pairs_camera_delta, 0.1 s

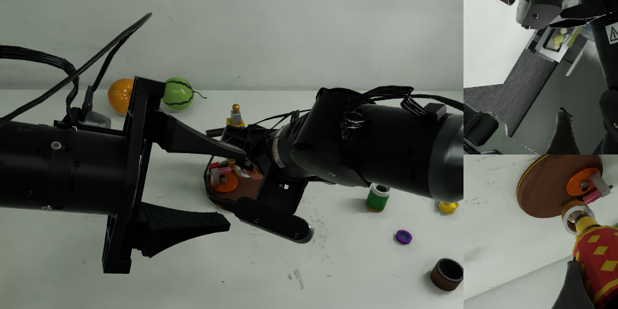R 44 9 529, -18 10 98, -93 -35 -14, 40. L -10 26 315, 90 14 41, 22 -96 -17, 52. Camera 527, 1 -74 -67

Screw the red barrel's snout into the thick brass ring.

R: position x=+1 y=-1 z=+1 rotation rx=+0.1 ry=+0.3 rz=+0.0 grip=-40 | L: position x=-1 y=+0 z=+8 rotation rx=+2.2 ry=+0.2 rz=+1.3 grip=-1
